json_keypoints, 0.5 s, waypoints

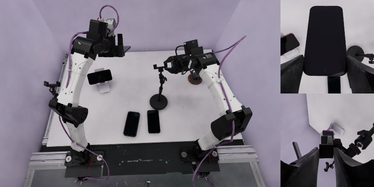R 382 -143 296, 59 29 -75, -75 -13 -65, 24. L 423 111 352, 70 -31 -64, -23 -95 21, 71. Camera -185 7 963, 52 -1 -85, -3 -100 -1
{"right": {"points": [310.2, -178.8, 385.5, 398.0, -140.5, 310.0, 365.2, -146.4, 281.5]}, "left": {"points": [339.3, 148.4, 428.5, 412.7, 67.6, 361.0, 434.0, 154.4, 342.1]}}

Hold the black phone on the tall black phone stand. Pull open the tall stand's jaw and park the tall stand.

{"right": {"points": [277.8, -234.2, 402.7, 368.9, -209.0, 328.2, 354.9, -208.5, 313.9]}, "left": {"points": [327.5, 148.4, 412.3, 401.4, 78.2, 344.1, 420.6, 124.2, 336.2]}}
